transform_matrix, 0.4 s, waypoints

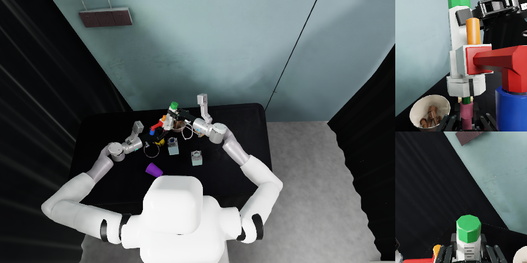R 543 60 358, 58 80 -15, 67 -57 -48, 35. L 498 115 239, 56 -80 -21, -82 -57 3, 21. Camera -96 -48 1296, 49 -1 -87, -1 -100 1
right matrix: 0.467 0.668 0.579 0.543 -0.180 -0.569 0.802 0.060 0.866 -0.479 -0.146 0.358; gripper: 0.035
left matrix: 0.145 -0.818 0.557 0.498 -0.153 -0.575 -0.804 0.115 0.977 0.031 -0.209 0.239; gripper: 0.021

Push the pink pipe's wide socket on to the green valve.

right matrix: 0.469 0.668 0.578 0.542 -0.179 -0.569 0.803 0.061 0.865 -0.480 -0.147 0.357; gripper: 0.000
left matrix: 0.141 -0.818 0.557 0.499 -0.151 -0.574 -0.805 0.115 0.978 0.029 -0.204 0.242; gripper: 0.037
